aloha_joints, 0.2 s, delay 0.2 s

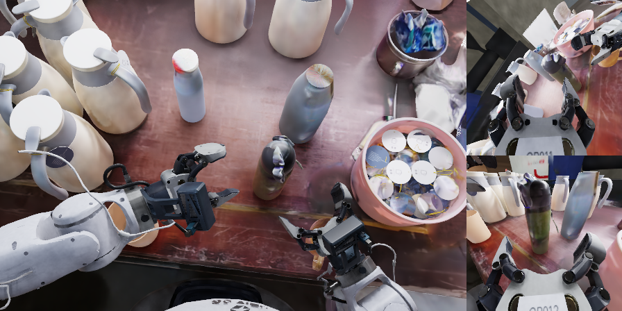R joints -131 -62 90 -135 -71 -18 1, 343 -113 142, 79 61 5, 61 -79 1, 125. L joints 73 -23 -44 -139 74 0 -7, 346 39 242, 54 -83 -11, -68 -35 -64, 79. Camera 142 26 874, 34 1 -94, 12 -99 3
[1.268, -0.404, -0.776, -2.427, 1.285, 0.001, -0.116, 0.63, -2.284, -1.077, 1.570, -2.350, -1.239, -0.316, 0.012, 0.99]

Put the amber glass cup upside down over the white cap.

[1.376, -0.311, -0.809, -2.415, 1.265, 0.049, 0.026, 0.72, -2.432, -1.165, 1.537, -2.384, -1.371, -0.204, -0.139, 1.00]
